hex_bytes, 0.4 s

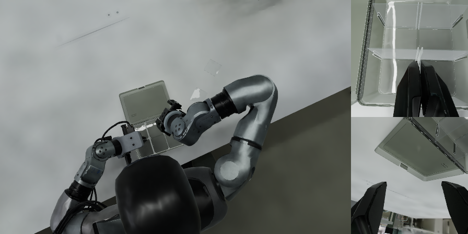R -31 729 98, -35 85 40, -53 17 -83, 58. L -101 819 14, 67 71 22, 32 0 -95, 1. Camera 864, 1 99 11, 100 -1 0

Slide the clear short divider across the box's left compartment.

80080080080080080047D8067FC7FE80580480EDA4
